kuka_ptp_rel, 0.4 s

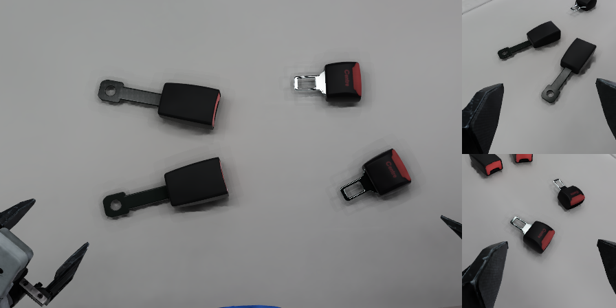R joints 23 -43 -40 -17 21 12 78, 188 -261 148, 57 61 -56, 79 -60 15, 71. L joints 24 32 42 -42 -21 35 -69, 192 195 143, 65 -62 -44, -70 -71 -4, 71. Camera 88 10 964, 20 -2 -98, -10 -100 0

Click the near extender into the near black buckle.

R: PTP_REL {A1 -2.10, A2 -6.43, A3 6.90, A4 3.57, A5 -1.02, A6 -4.65, A7 -1.15}
R: GRIP(70.7)
L: PTP_REL {A1 -2.80, A2 2.89, A3 -6.81, A4 -0.23, A5 2.97, A6 1.20, A7 1.64}
L: GRIP(70.5)
